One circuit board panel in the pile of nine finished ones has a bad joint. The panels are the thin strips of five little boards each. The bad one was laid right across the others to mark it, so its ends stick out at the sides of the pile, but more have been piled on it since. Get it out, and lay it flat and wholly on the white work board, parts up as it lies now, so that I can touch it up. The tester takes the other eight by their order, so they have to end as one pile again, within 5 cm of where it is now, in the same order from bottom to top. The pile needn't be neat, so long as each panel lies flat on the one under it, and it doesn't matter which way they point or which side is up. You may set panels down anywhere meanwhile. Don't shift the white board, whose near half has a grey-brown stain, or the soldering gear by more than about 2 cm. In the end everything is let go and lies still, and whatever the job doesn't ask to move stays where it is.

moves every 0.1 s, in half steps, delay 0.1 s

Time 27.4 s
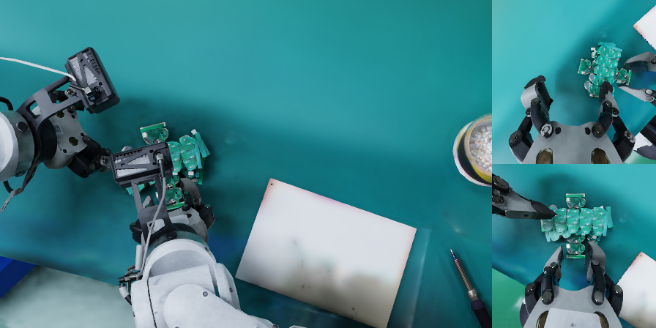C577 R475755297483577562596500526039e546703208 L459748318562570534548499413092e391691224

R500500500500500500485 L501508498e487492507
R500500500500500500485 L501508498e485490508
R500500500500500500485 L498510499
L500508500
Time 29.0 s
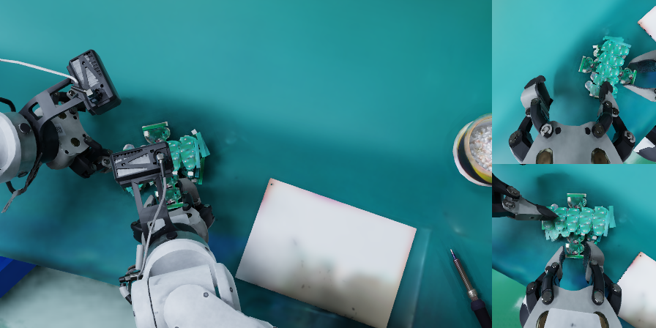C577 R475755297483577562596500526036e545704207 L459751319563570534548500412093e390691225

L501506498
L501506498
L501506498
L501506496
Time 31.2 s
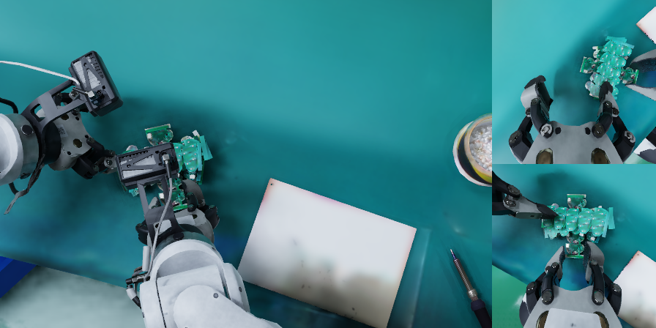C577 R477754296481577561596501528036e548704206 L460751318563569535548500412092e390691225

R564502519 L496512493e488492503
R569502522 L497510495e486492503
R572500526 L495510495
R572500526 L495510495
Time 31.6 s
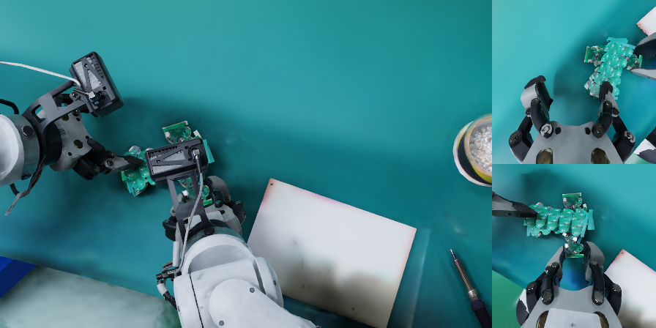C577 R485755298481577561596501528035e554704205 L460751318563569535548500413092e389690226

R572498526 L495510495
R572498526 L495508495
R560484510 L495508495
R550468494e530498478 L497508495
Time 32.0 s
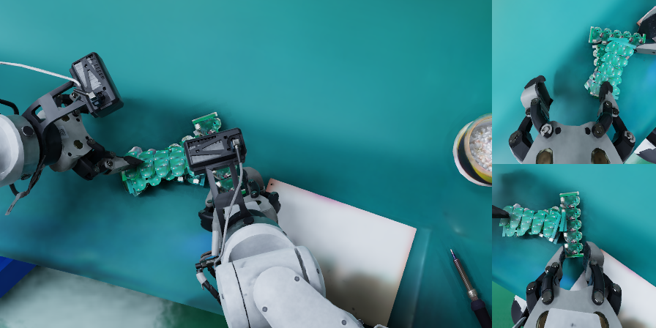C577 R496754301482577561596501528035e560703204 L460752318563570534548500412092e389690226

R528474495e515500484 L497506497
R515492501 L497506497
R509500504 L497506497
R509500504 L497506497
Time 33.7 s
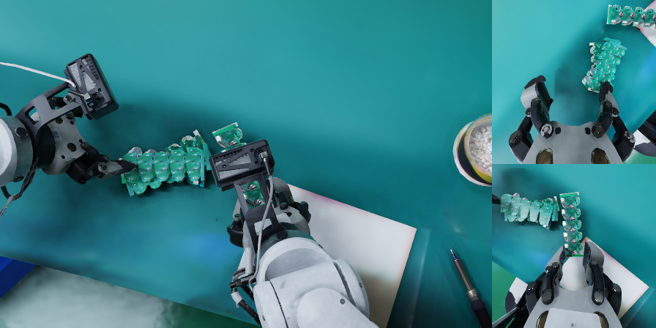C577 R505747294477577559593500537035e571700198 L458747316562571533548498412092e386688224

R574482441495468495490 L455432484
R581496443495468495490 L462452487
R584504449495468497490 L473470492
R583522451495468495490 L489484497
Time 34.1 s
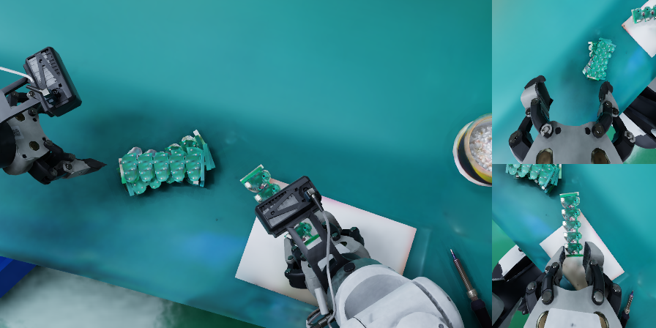C577 R519745282465580549581500559035e589692190 L450737313562571534548499412092e379683221

R582534455497468495490 L498490500
R561546464495478497490 L504492501
R546550476495488497490e510488483 L502492501
R519536485498492499490e497502488 L502492501e490492502
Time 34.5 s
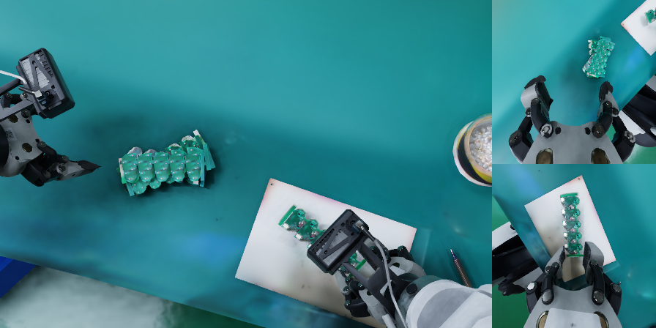C577 R533751275458582540568499573035e599682184 L449736313562571533548499412092e378682220

R508524492 L503492503e490490502
R499512496 L502496501
R495508495 L504498501
R493504496
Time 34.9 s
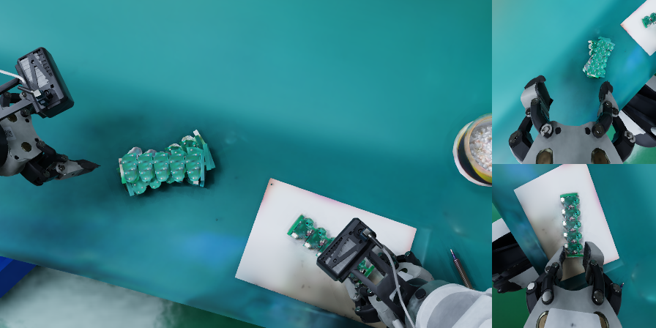C577 R536755274459582539567499574035e599683183 L449735313562571534548499412092e377681220

R493502496
R493502498
R493502498
R495502497
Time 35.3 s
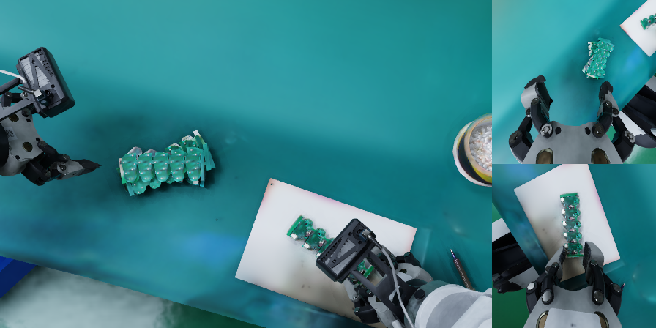C577 R535756273458582539567499575035e599683183 L450735313562570534548499412092e377681220

hold
hold
hold
R498500500500500500516
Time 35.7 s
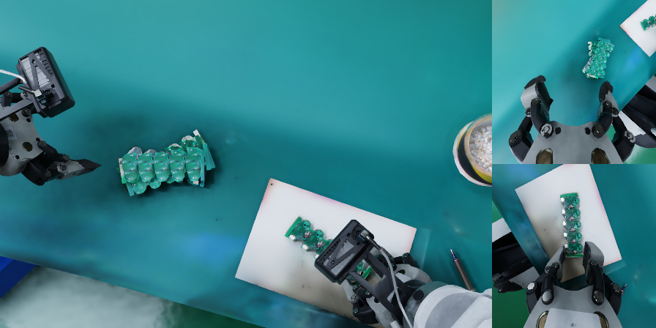C577 R535756273458582538567499575035e599683183 L450735313562570534548499412092e377681220

R500500500500500500516
R500500500500500500512
hold
hold
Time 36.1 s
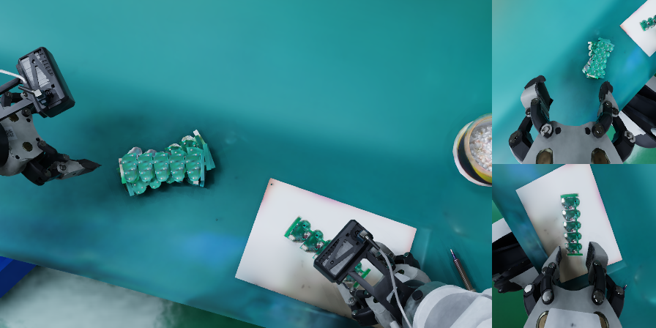C577 R535756273458582538566499575049e599683183 L450735313562570534548499412092e377681220

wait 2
R502488500
R502474500
R511442493
R520418489
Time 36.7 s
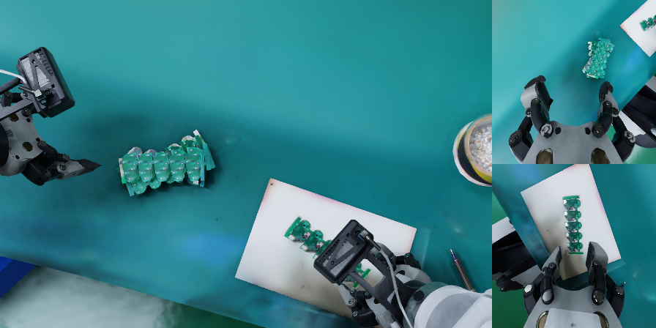C577 R535752272457582538566500575049e600681182 L450735313562570534548499412092e377681220

R522428488
R519448487
R512476491
R506492499
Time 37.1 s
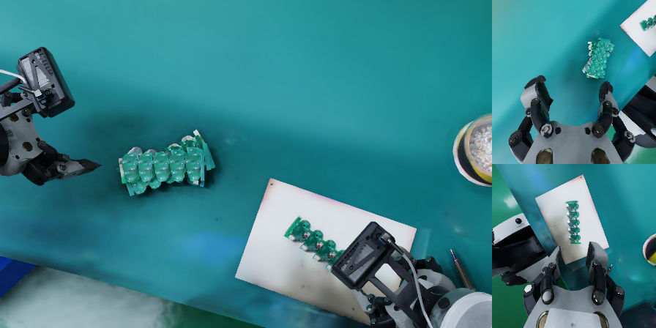C577 R538740270457582538566500575049e605675180 L450735313562570534548499412092e377681220

hold
hold
hold
hold
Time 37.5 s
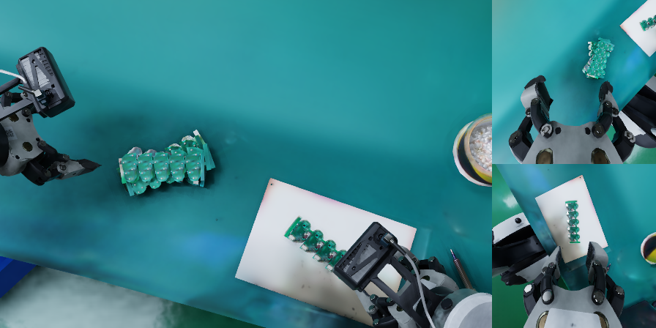C577 R538740270458582538566499575049e605674180 L450735313562570534548499412092e377681220

hold
hold
hold
hold
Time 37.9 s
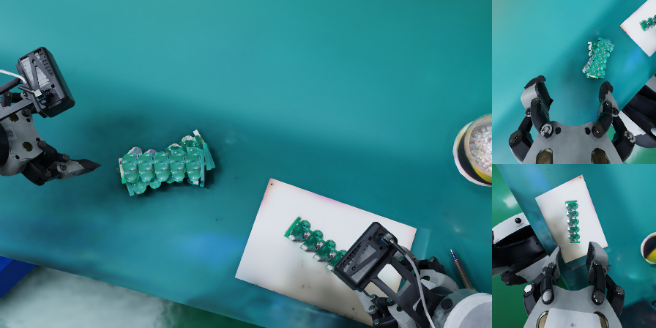C577 R538740270458582538566499575049e605674180 L450735313562570534548499412092e377681220

hold
hold
hold
hold
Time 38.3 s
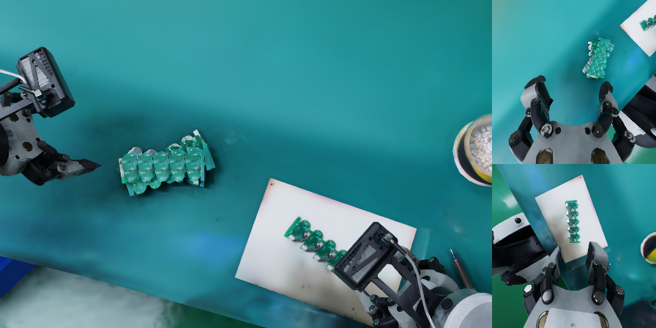C577 R538739270458582538566499575049e605674180 L450735313562570534548499412092e377681220

done
